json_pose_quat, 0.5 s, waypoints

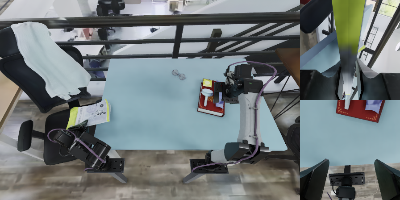R 271 -341 276, 47 -3 -88, -6 -100 0, 82. L 234 442 79, 90 13 -41, 39 17 91, 20. Camera -181 30 974, 55 1 -84, 1 -100 -1
{"right": {"position": [0.271, -0.341, 0.276], "rotation": [0.007, 0.970, -0.031, 0.243], "gripper": 0.082}, "left": {"position": [0.234, 0.442, 0.079], "rotation": [0.379, 0.514, 0.663, 0.391], "gripper": 0.020}}

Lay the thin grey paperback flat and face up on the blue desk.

{"right": {"rotation": [0.007, 0.970, -0.031, 0.242], "gripper": 0.083}, "left": {"position": [0.276, 0.396, 0.113], "rotation": [0.386, 0.510, 0.620, 0.454], "gripper": 0.000}}
